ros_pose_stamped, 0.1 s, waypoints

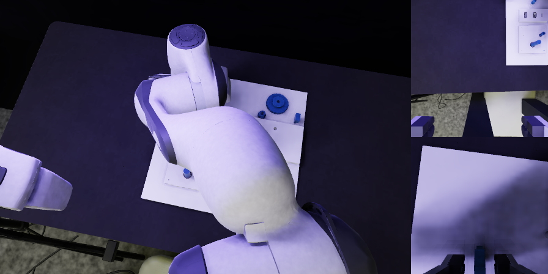R 666 68 32, 0 0 -100, 15 -99 0, 26. L 326 253 314, -1 -1 -100, 1 -100 1, 78. Camera 305 -50 807, 33 7 -94, 22 -98 0
right_pose: {position: {x: 0.6656, y: 0.0676, z: 0.0322}, orientation: {x: 0.997, y: 0.077, z: 0.001, w: 0.000}}
right_gripper: {position: 0.0263}
left_pose: {position: {x: 0.3256, y: 0.2530, z: 0.3136}, orientation: {x: 1.000, y: 0.003, z: -0.007, w: 0.006}}
left_gripper: {position: 0.0778}

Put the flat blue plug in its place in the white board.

right_pose: {position: {x: 0.6629, y: 0.0669, z: 0.0445}, orientation: {x: 0.997, y: 0.077, z: -0.001, w: -0.001}}
right_gripper: {position: 0.0000}
left_gripper: {position: 0.0780}
